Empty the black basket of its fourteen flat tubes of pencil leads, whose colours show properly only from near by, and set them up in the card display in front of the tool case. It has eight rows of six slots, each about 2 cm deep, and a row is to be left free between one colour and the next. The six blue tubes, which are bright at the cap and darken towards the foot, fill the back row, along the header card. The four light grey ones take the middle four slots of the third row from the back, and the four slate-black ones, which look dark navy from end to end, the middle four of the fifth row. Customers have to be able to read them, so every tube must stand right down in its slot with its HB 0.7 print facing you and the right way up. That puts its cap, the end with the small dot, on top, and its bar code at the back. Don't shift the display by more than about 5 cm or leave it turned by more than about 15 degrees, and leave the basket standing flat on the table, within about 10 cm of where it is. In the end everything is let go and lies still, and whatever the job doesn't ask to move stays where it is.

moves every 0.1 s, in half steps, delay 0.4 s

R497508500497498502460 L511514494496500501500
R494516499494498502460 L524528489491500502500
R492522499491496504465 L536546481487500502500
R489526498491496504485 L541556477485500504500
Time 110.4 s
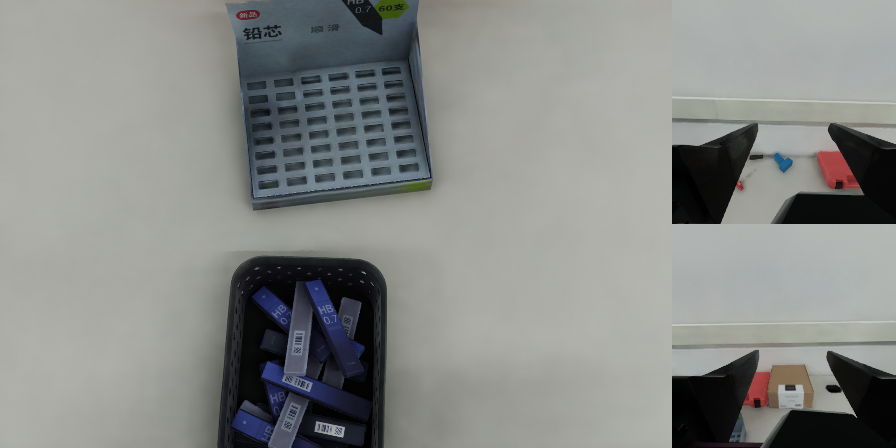C566 R567589354496499600600502504080 L413589351493500600600498507081

R490524497494496505495 L532546483490500503500
R490524497494498505500 L534542482490500503500
R489532498491496504500 L539550479488500501500
R486536498489496506500 L547558475487500502500
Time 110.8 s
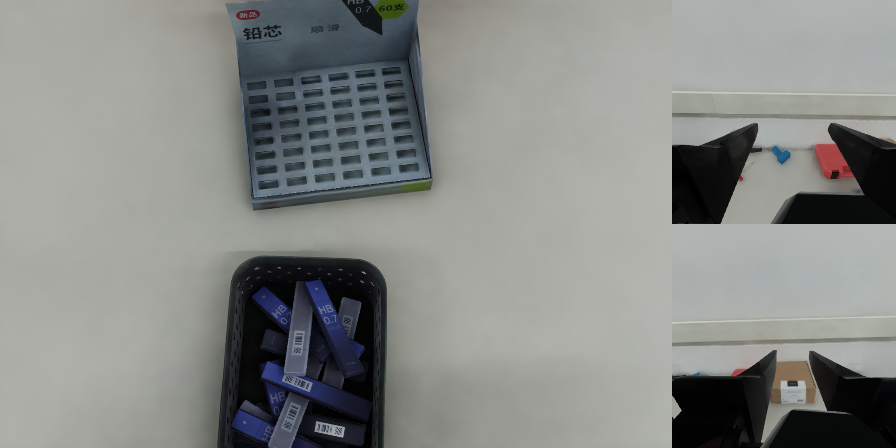C566 R566592354494503600600504506036 L419595348494506600600499506081

R493524498492498503500 L528540484491500502500
R490526497491498504500 L528538484490500503500
R488536497489496506500 L538548481487500502500
R483542498488494507500 L545560477484500502500
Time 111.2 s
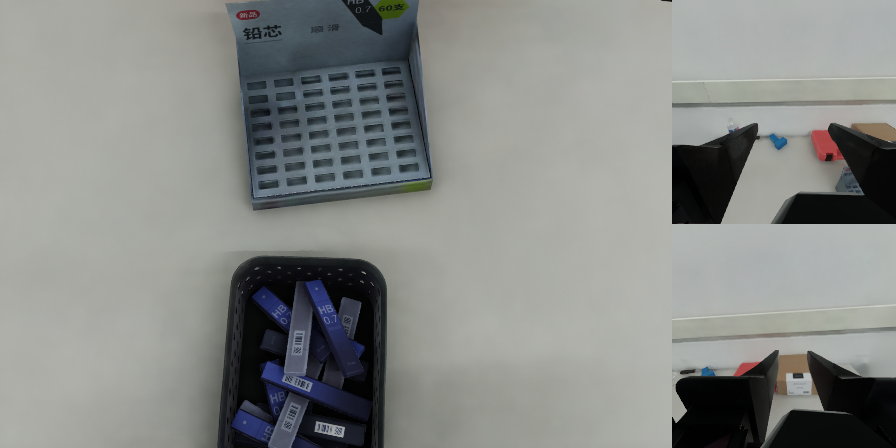C566 R563597353491508599599508508033 L427604344494513599600502506081

R490528497492496503500 L529536486491502502500
R489526498491498504500 L526538485491500502500
R485538496488496507500 L536548481490500503500
R484542495486496508500 L542556476485500504500
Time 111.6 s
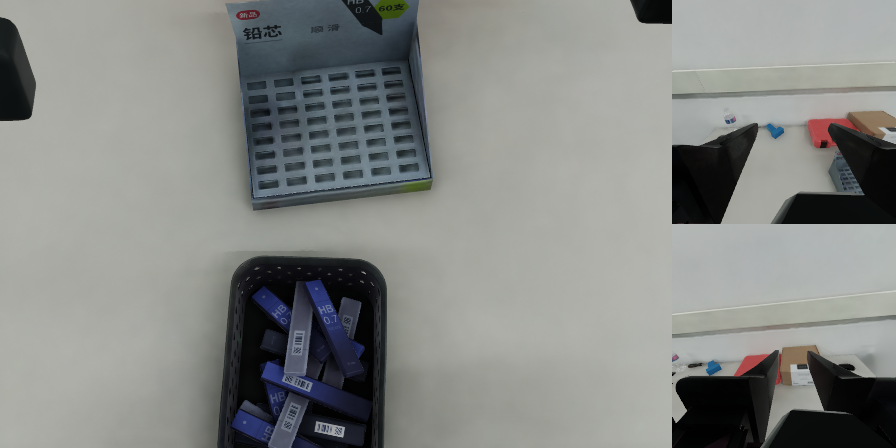C566 R561603353489514598599512510033 L434612341494520598600504505081

R484544495485496506500 L543554478485502504500
R482544496485496506500 L545556477485502504500
R483542498485496506500 L541550477487502502500
R483542498483494508500 L541550477485502504500
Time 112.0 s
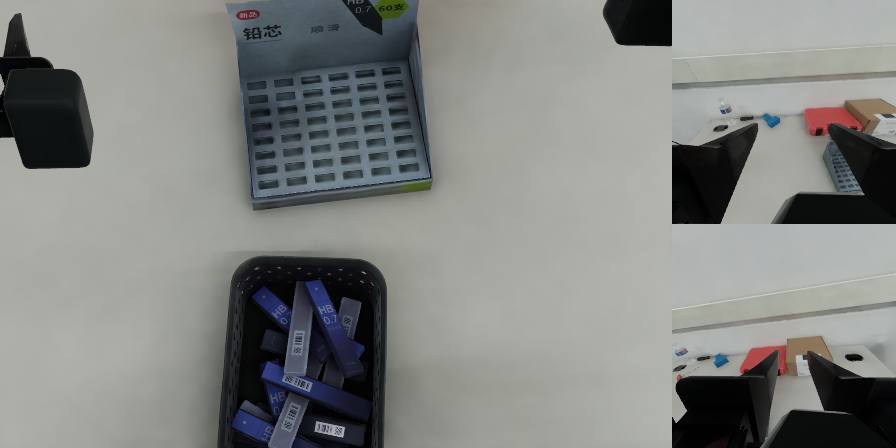C566 R558609352485520597598516511033 L441621337494527596600505504081

R482544496482494509500 L543554478484502505500
R484540495485496506500 L538544481487502502500
R485540496485498506500 L537546480487502502500
R482546496482496509500 L541550477484502502500
